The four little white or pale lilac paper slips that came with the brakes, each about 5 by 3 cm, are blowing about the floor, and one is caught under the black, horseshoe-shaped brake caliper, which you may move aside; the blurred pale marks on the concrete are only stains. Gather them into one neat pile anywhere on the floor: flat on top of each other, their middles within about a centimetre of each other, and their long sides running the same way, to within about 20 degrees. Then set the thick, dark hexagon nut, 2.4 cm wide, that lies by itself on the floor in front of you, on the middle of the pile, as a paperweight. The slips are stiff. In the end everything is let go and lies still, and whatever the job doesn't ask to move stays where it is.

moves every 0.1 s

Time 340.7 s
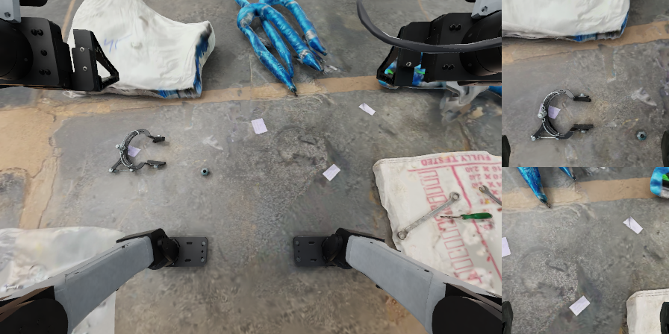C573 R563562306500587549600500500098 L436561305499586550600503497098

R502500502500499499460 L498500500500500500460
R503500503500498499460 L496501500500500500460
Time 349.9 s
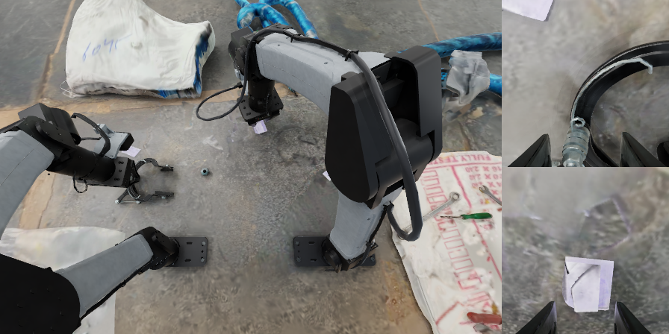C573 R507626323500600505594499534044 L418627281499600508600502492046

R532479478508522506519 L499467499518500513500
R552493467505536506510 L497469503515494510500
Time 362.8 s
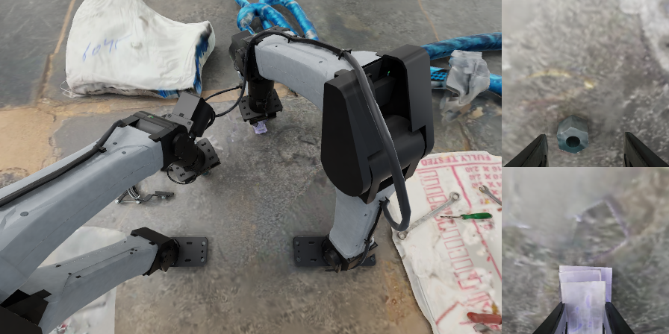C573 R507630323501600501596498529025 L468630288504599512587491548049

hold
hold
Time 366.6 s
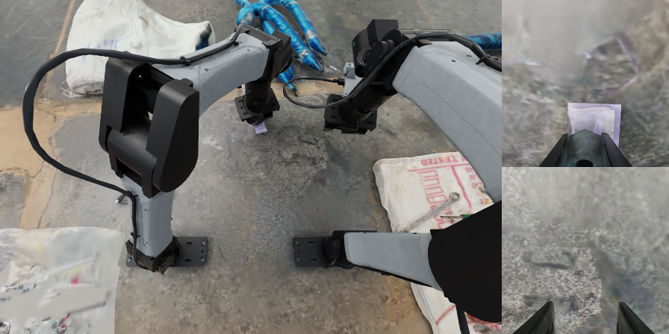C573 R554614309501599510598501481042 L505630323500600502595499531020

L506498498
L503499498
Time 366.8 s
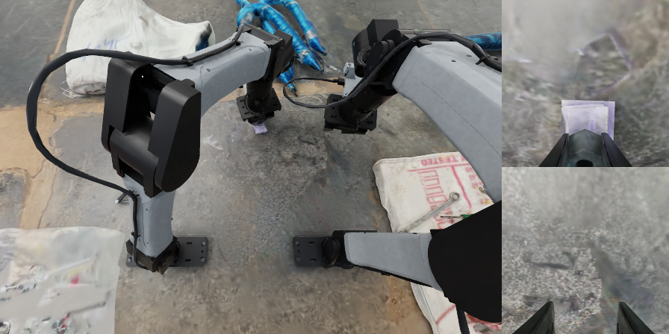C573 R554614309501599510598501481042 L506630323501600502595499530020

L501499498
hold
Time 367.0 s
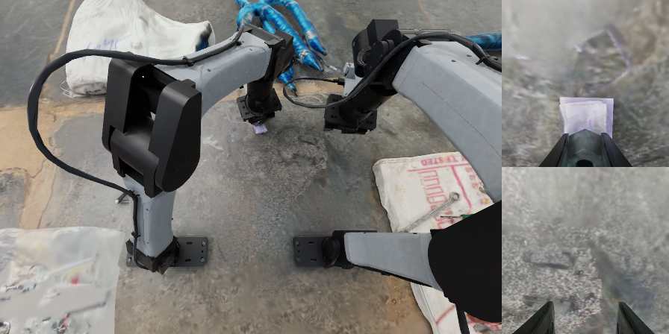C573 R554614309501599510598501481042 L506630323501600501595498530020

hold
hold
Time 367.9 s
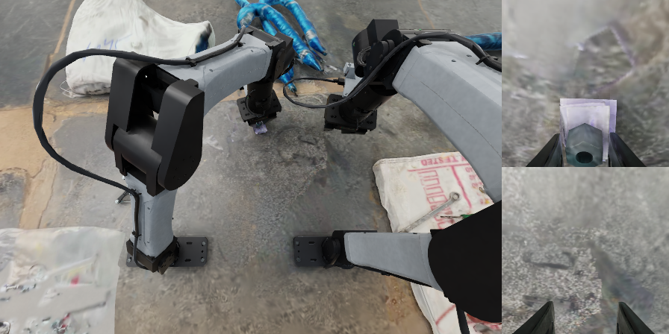C573 R554614309501599510598501481042 L506631322501600500595499530033

L499500501500500500513
L500494501501500499508
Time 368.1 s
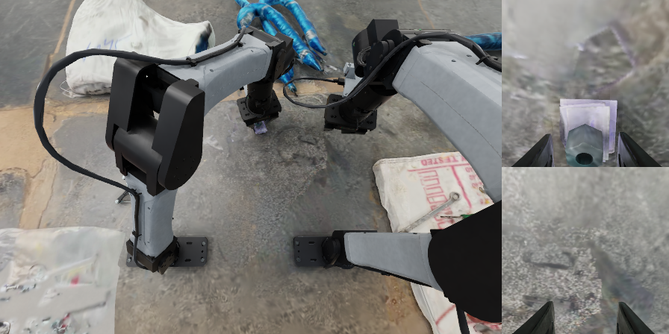C573 R554614309501599510598501481042 L506631322501600499595500530043

L500489501502500499500
L500473501506500497500
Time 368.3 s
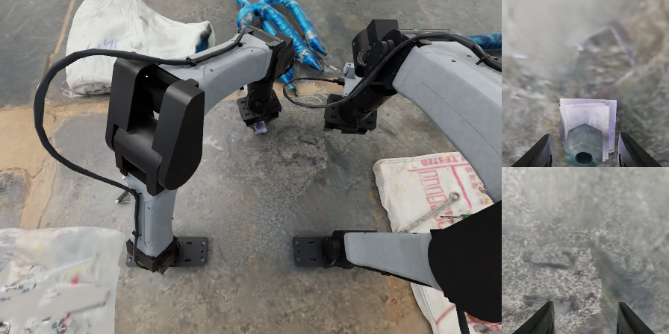C573 R554614309501599510598501481042 L506631322501600499595500530043

L499457501509500494500
L496448495510500494500
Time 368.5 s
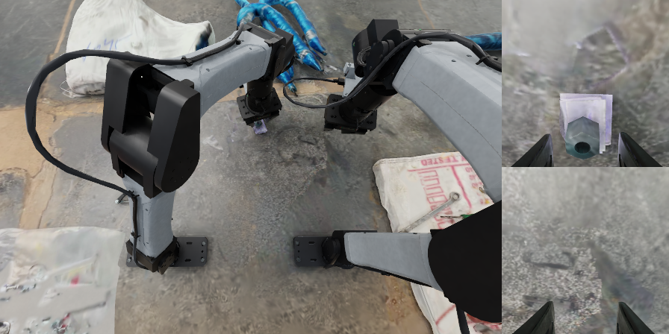C573 R554614309501599510598501481042 L506627323503600503595497530043

L492446489510500494500
L485464479505500498500
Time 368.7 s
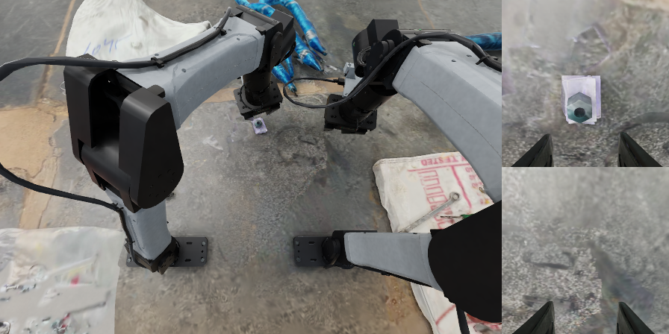C573 R554614309501599510598501481042 L505618322507599508595491530043

L481483473500500501500
L484495477498500503500
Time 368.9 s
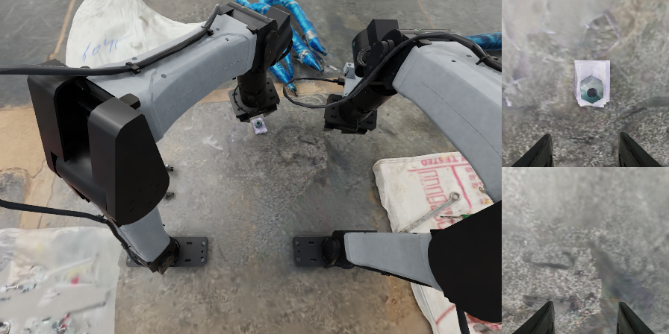C573 R554614309501599510598501481042 L503616318506600507595492530043

L488498483
L493495491
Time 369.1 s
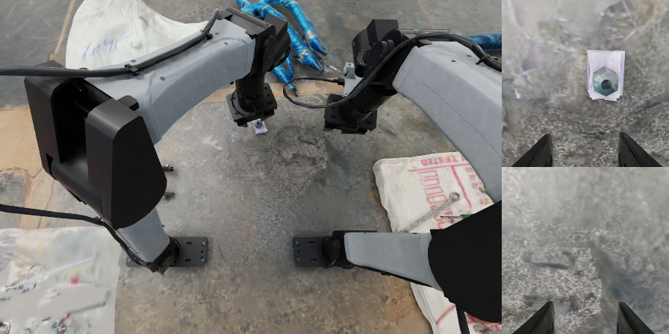C573 R554614309501599510598501481042 L502617316504600505595494530043

L495492495
L496490497
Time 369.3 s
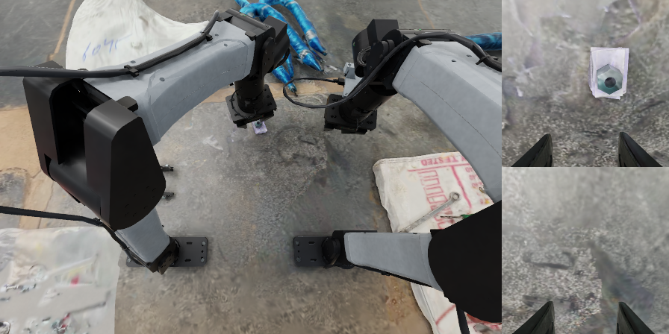C573 R554614309501599510598501481042 L501617315504600505595495530043

L496491498
L496491498
L496491498
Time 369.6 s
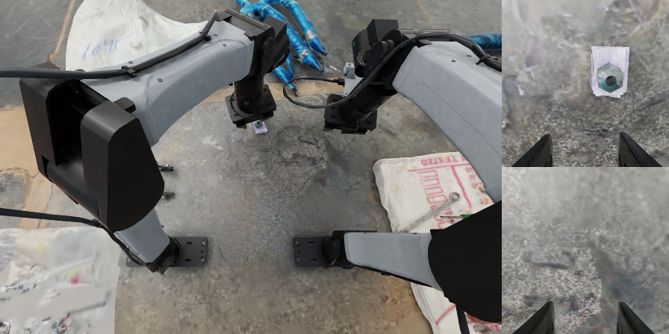C573 R554614309501599510598501481042 L501617315504600505595494530043

L497492499
L498495500
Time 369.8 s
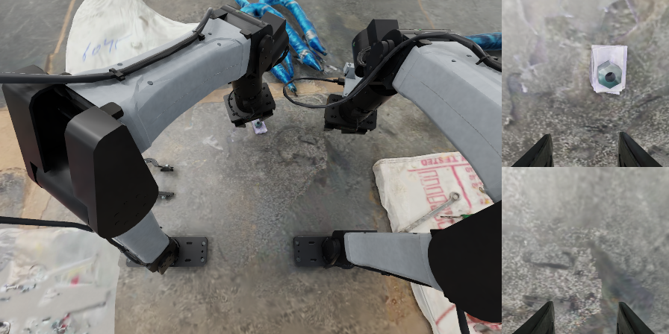C573 R554614309501599510598501481042 L501615315505600507595493530043

hold
L500503500
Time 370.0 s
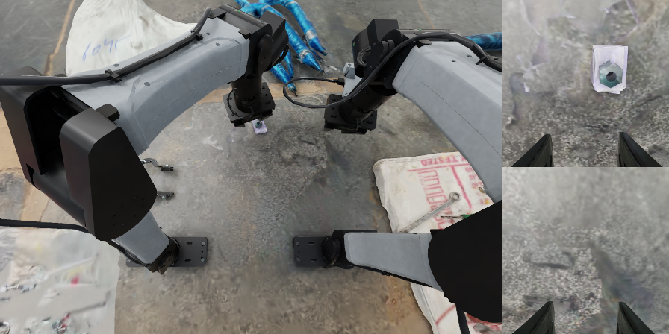C573 R554614309501599510598501481042 L500614315505600507595493530043

L501502501
L501501501
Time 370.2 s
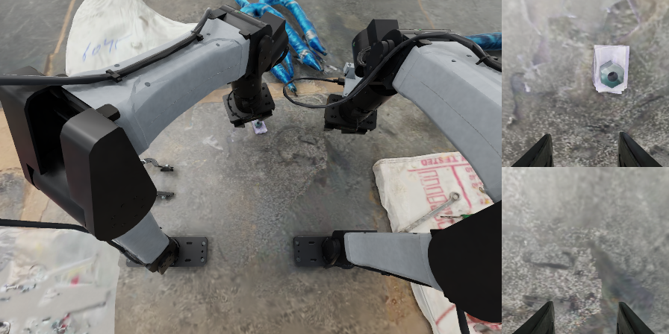C573 R554614309501599510598501481042 L500615314504600507595494530043

L501501501
L501501501
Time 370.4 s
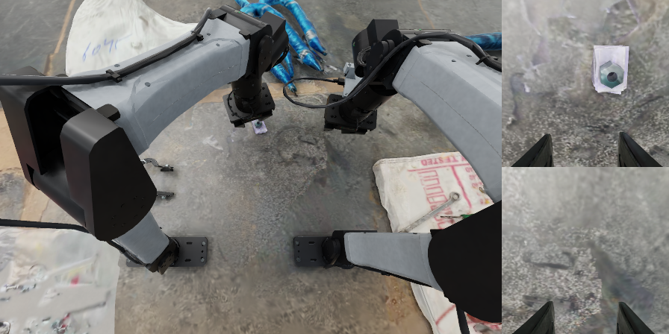C573 R554614309501599510598501481042 L500615314504600507595493530043

hold
hold
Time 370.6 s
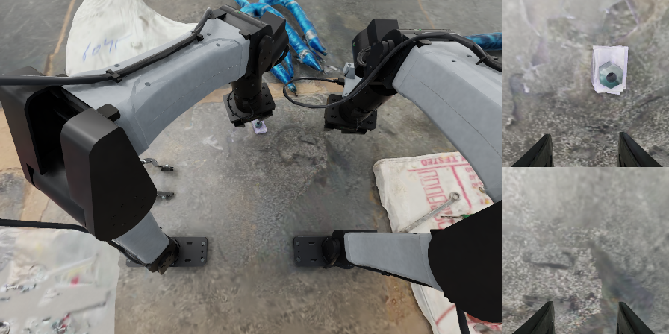C573 R554614309501599510598501481042 L500615315505600508595493530043

hold
hold
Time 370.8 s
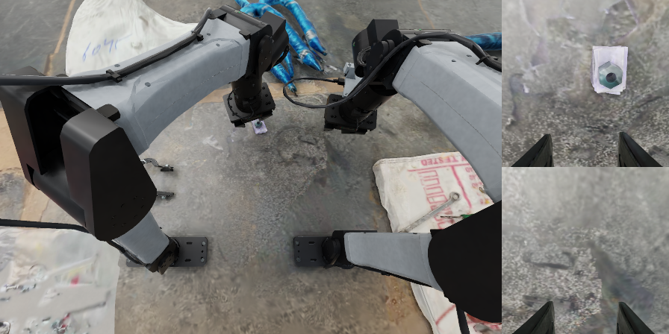C573 R554614309501599510598501481042 L500615315505600508595493530043

hold
hold
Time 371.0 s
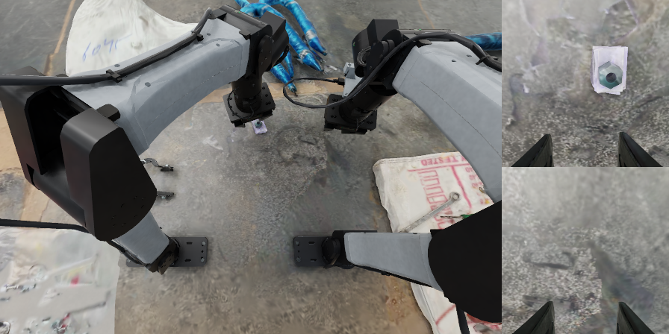C573 R554614309501599510598501481042 L500615315505600508595493530043

hold
hold
